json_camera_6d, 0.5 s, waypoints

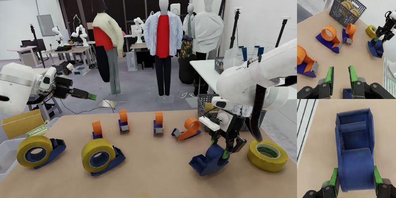R 271 200 631, -22 92 32, -43 -39 82, 51. L -250 -7 751, 93 23 30, 33 -8 -94, 23. Camera 569, -7 -89 -45
{"right": {"position": [0.271, 0.200, 0.631], "rotation": [-0.878, -0.044, -0.478, -0.426, -0.387, 0.818], "gripper": 0.051}, "left": {"position": [-0.250, -0.007, 0.751], "rotation": [0.192, -0.970, 0.149, 0.326, -0.080, -0.942], "gripper": 0.023}}

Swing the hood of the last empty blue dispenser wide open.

{"right": {"position": [0.216, 0.072, 0.606], "rotation": [-0.837, 0.037, -0.545, -0.486, -0.508, 0.712], "gripper": 0.011}, "left": {"position": [-0.169, -0.048, 0.780], "rotation": [0.133, -0.967, 0.218, 0.228, -0.184, -0.956], "gripper": 0.023}}
